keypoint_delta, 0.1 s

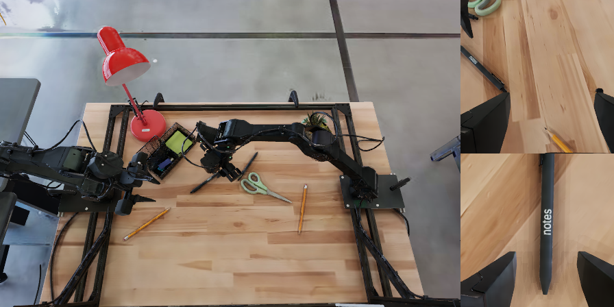R -42 985 382, -28 93 -23, -64 0 77, 37. L -224 852 265, 75 66 -12, -15 0 -99, 51. Camera 1026, 1 91 42, 100 -1 0

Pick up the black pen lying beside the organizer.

R499505499496500504503500498 L500500500501500504499500496
